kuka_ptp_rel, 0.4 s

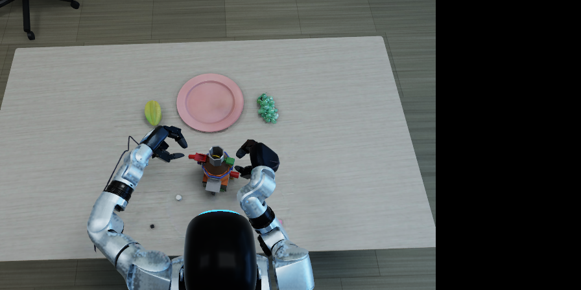R joints -43 -5 22 -22 -94 70 60, 305 -59 193, 21 80 -56, 97 -23 3, 24, tips -52 67 119, -49 97 126, -62 41 42. L joints -59 56 -44 18 -29 12 -12, 353 105 174, -23 -76 -61, 96 -28 -1, 17, tips 5 75 131, 5 96 127, 45 43 58. Camera -10 0 1082, 38 0 -92, -4 -100 -1

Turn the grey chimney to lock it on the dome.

R: PTP_REL {A1 0.07, A2 0.34, A3 -0.32, A4 0.07, A5 0.53, A6 -0.09, A7 -0.49}
R: GRIP(30.7)
L: GRIP(23.1)
